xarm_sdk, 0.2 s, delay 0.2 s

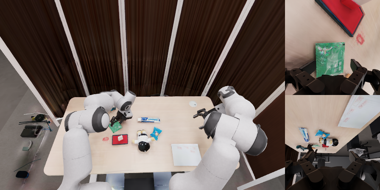R 457 -414 215, -16 80 -57, -98 -20 0, 85. L 557 192 20, -34 43 -84, -51 66 54, 85. Camera -105 19 1128, 67 -4 -74, -2 -100 3
right.set_servo_cartesian([456.9, -413.7, 214.7, 179.7, 55.2, -79.0])
right.set_gripper_position(846)
left.set_servo_cartesian([556.8, 191.7, 20.5, 147.1, -0.3, -142.1])
left.set_gripper_position(849)

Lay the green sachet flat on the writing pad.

right.set_servo_cartesian([456.9, -413.6, 215.0, 179.7, 55.2, -78.9])
right.set_gripper_position(850)
left.set_servo_cartesian([530.3, 227.9, 24.4, 147.2, -0.3, -142.2])
left.set_gripper_position(848)
